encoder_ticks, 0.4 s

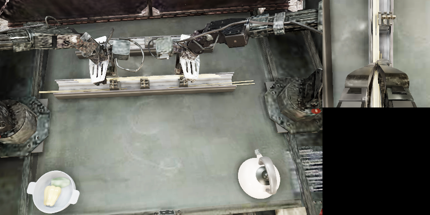R joints -21 4 26 12 39 -26, 122 -72 91, 0 37 -93, -100 4 2, 0. L joints 28 -4 36 -17 40 39, 128 132 91, -3 -36 -93, -100 4 1, 0. Camera -283 11 831, 36 -2 -93, -8 -100 0
1811,2093,2344,2184,2487,1750,0,2363,2003,2459,1860,2506,2497,0

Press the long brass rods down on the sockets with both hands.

1848,1904,2433,2144,2566,1820,43,2350,1807,2522,1897,2614,2438,43
